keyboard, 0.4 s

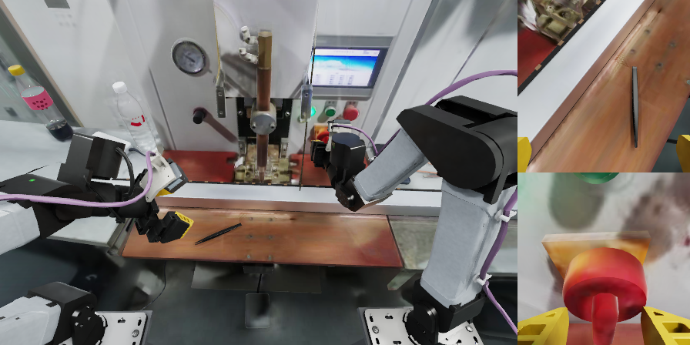R 199 478 538, 3 25 97, 100 0 -3, 44. L -170 442 298, 60 70 39, 54 1 -84, 92. Camera 561, 0 75 67, 100 0 0

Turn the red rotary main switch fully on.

R> a1 r1 w1 x1 L> d1 r1
